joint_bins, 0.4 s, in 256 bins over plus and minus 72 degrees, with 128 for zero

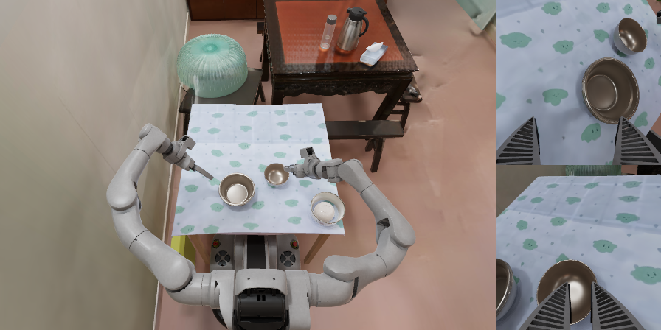R joints -35 -64 -48 -104 103 -57 -19, 613 -157 132, 48 41 -77, 40 -89 -22, 29. L joints -13 54 102 -71 -60 65 -61, 557 254 164, 2 -47 -88, -57 -73 37, 112. Camera -130 21 1375, 52 1 -85, 1 -100 -1

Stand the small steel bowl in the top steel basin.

123 129 126 131 121 134 131 63 123 128 137 129 124 124 127 255
